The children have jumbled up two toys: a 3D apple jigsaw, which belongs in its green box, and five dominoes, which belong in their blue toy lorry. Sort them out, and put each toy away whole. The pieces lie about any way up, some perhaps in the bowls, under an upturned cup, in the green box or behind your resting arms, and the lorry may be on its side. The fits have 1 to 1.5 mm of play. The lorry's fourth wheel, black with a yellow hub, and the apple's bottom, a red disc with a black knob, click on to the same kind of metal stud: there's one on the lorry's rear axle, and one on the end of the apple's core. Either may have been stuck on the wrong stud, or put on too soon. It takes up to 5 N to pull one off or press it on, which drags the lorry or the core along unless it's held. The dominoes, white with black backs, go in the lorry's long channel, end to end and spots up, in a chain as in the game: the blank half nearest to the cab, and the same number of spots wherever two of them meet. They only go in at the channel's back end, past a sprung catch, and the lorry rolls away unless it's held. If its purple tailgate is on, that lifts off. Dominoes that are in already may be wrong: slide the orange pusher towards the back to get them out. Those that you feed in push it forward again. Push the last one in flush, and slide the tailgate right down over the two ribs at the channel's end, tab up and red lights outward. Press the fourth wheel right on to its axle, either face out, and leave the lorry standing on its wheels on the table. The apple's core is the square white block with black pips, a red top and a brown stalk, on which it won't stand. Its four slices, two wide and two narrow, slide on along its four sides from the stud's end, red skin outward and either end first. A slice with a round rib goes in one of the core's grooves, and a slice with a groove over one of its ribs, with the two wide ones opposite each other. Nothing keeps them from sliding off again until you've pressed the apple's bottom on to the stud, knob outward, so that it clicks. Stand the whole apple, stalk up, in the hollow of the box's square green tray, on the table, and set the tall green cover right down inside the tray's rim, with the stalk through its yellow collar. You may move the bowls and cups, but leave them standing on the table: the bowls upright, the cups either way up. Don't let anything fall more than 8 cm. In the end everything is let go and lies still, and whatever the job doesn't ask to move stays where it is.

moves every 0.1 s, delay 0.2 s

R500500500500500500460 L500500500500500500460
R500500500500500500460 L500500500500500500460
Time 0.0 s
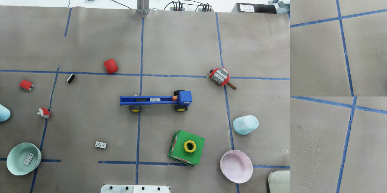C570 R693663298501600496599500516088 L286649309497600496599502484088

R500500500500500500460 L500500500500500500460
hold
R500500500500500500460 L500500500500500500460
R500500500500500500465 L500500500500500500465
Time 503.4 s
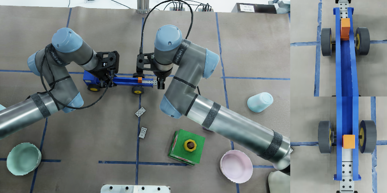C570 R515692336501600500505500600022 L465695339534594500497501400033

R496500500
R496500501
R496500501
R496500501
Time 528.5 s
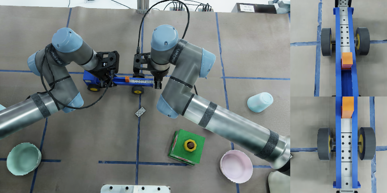C570 R512692337500600501505499600022 L465695339534594500497501400033

R495500500
R496500500
R497500500
R498500500
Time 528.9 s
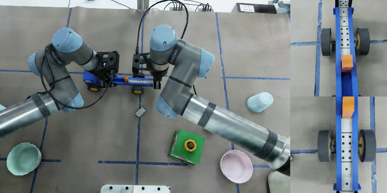C570 R511692337500600501505499600022 L465695339534594500497501400033

hold
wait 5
R500500500500500500514
R500500500500500500510
R500500500500500500510
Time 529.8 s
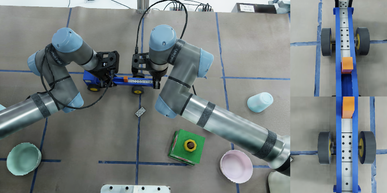C570 R510692337500600501505499600022 L465695339534594500497501400033

R500500500500500500510
R500500500500500500507
hold
hold
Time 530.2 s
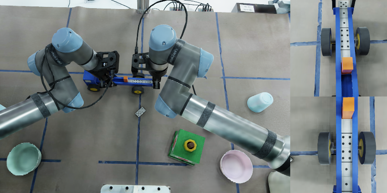C570 R510692337500600501505499600032 L465695339534594500497501400033

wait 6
R506480499
R511460499
R511450499
R511446501
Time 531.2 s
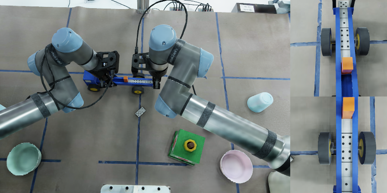C570 R510691337500600500505500600031 L465695339534594500497501400033

R505452494500496500506
R499458488500493500506
R490460476500486500506
R483459466500480500506
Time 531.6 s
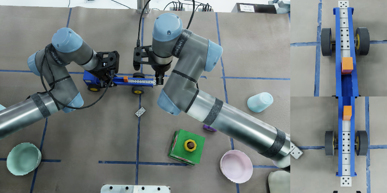C570 R512680336500600500504500600031 L465695339534594500497501400033

R478457458500475500500
R474456451500472500500
R479464461500478500500
R485475473500484500500
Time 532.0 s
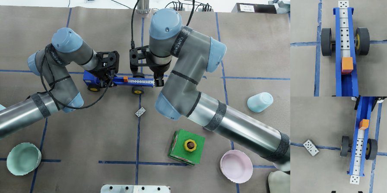C570 R509670329500600500489500599037 L465695339534594500497501400033

R491485484500491500500
R495492492500495500500
R497496496
R498497498
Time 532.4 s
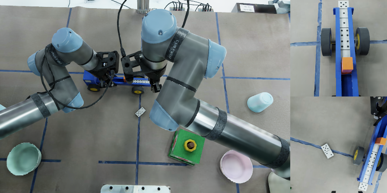C570 R505663321500600500474500597037 L465695339534594500497501400033

R498498500
hold
hold
hold
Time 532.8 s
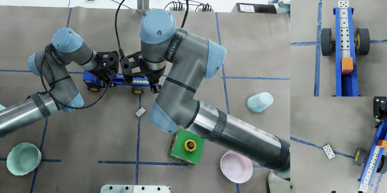C570 R504662321500600500473500596037 L465695339534594500497501400033

hold
hold
R501501501
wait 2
R499506498500497500500
R495520491500489500500
R489539482500477500500
R483558471500466500500
R480570463500459500500
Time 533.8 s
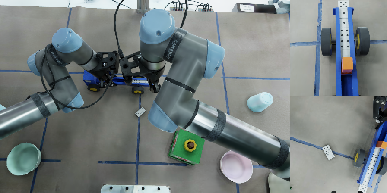C570 R503664321500600500470500595037 L465695339534594500497501400033

R480571460500458500500
R484560465500465500500
R489542474500475500500
R494526483500485500500
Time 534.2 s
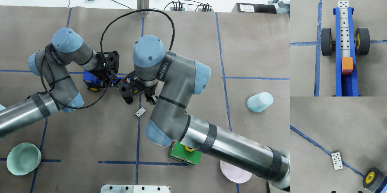C570 R499678313500600500443500582037 L465695339534594500497501400033

R497514490499492500500
R499508494499496500500
R500504497
R500503497
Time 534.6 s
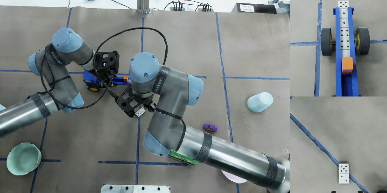C570 R496686309500600500430499572037 L465695339534594500497501400033

R501502498
hold
hold
hold
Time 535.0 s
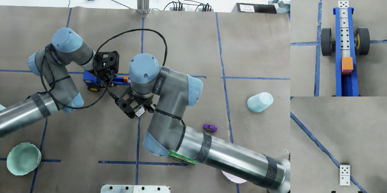C570 R496687308500600500429500571037 L465695339534594500497501400033

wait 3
R499505500
R499510500
R498515500
R499519500
R499519500
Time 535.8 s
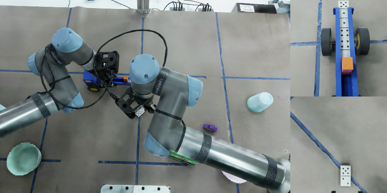C570 R496688308500600500429500571037 L465695339534594500497501400033

R499519500
R499517500
R500516500
R500514500
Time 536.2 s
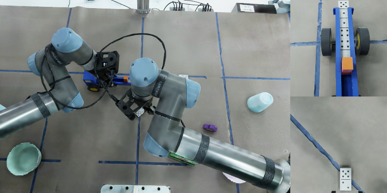C570 R496692308500600500429500571037 L465695339534594500497501400033

R500512500
R500511500
R500510500
R500510500
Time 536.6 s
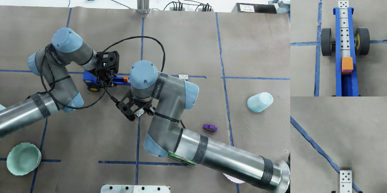C570 R496695308500600500429500571037 L465695339534594500497501400033

R500509500
R500508500
R500507500
R500507500
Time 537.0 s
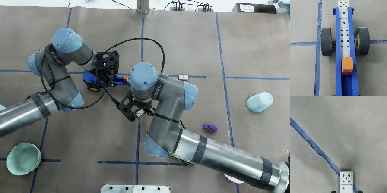C570 R496698308500600500429500571037 L465695339534594500497501400033

R500506500
R500506500
R500506500
R500505500
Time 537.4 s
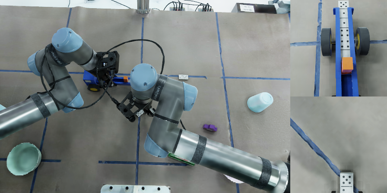C570 R496699308500600500429500571037 L465695339534594500497501400033

R500505500
R500505500
R499505500
R499505500
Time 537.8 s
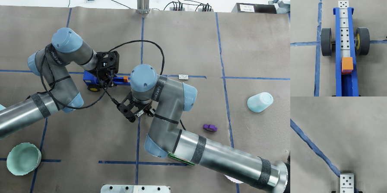C570 R496700308500600500429500571037 L465695339534594500497501400033

R499505500
R499504500
R499504500
R499503500
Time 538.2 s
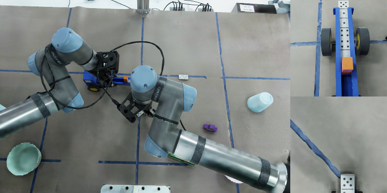C570 R496701308500600499429500571037 L465695339534594500497501400033

R499502501
hold
hold
hold
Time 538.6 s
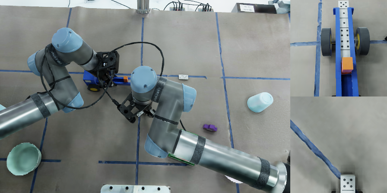C570 R496702308500600499429500571037 L465695339534594500497501400033

R499500500501500500464
R499500500501500500464
R499500500501500500464
hold
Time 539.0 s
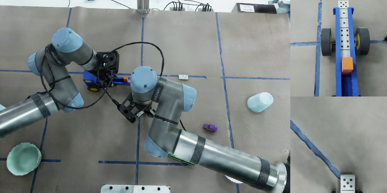C570 R496702308500600500429500571037 L465695339534594500497501400033

R499499500500500500476
R499499500500500500479
R500499500500500500479
R500499500500500500479
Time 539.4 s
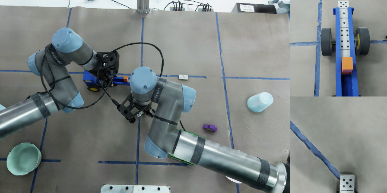C570 R496702308500600500429500571022 L465695339534594500497501400033

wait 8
R500477500
R500452500
R505431505500504500490
R511417511500508500490
R519412519500516500490
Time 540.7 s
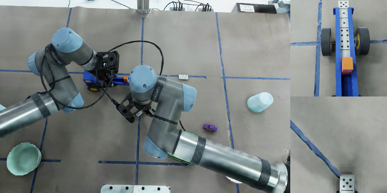C570 R496698308500600500429500571022 L465695339534594500497501400033

R517432517500514500490
R522432522500519500490
R525431526500521500490
R528424531500525500490
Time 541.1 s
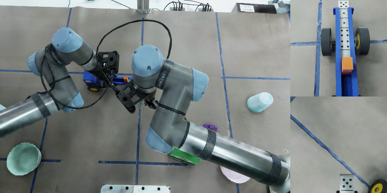C570 R499679311500600500436500577022 L465695339534594500497501400033

R522438525500520500490
R524435527500522500490
R525432528500523500490
R520446523500519500490
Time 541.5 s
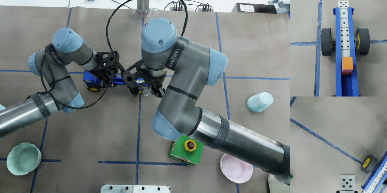C570 R505663317500600500451500587022 L465695339534594500497501400033

R514460517500514500490
R508476510500508500490
R504487505500504500490
R501493502
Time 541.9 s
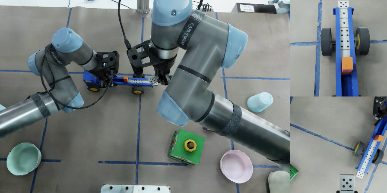C570 R510650322500600500466500594022 L465695339534594500497501400033

R500496501
R500498501
hold
hold
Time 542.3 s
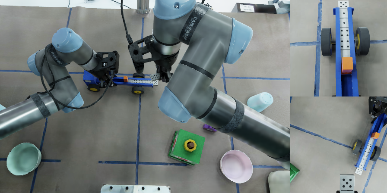C570 R511647323501600500468500595022 L465695339534594500497501400033

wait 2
R500510504501502500490
R503535513501508500490
R510570525500517500490
R521606533500525500490
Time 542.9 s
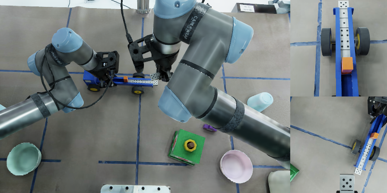C570 R511647324500600500469500595022 L465695339534594500497501400033

R532629537500530500490
R530607528500525500490
R535603523500524500490
R532582515499519500490
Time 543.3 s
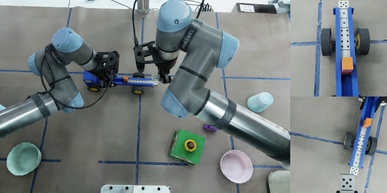C570 R515668331500600501486499599022 L465695339534594500497501400033

R524558510499513499490
R517538505499508499490
R510522501499504499490
R506512499
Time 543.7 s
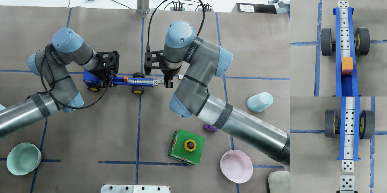C570 R522688336500600501502499600022 L465695339534594500497501400033

R504507499
R502505498
R502504498
R501502498
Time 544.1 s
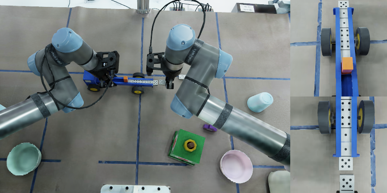C570 R523691336500600500505500600022 L465695339534594500497501400033

hold
hold
hold
hold
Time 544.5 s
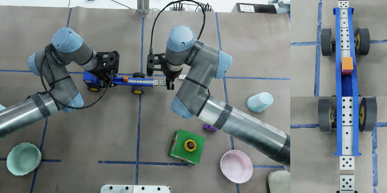C570 R524692336501600500505500600022 L465695339534594500497501400033

hold
R496499501
R494499501
R492499501
R490500501
R491500501
R491500501
R492500501
R493500501
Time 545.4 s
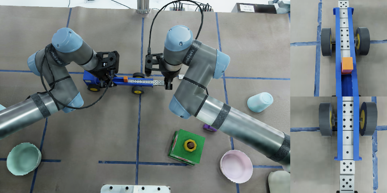C570 R522692336500600500505500600022 L465695339534594500497501400033

R493500501501500501490
R493500501
R493500501
R493500501
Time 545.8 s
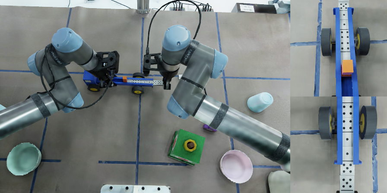C570 R520692336500600500505500600022 L465695339534594500497501400033

R494500501
R494500501
R494500501
R494500501
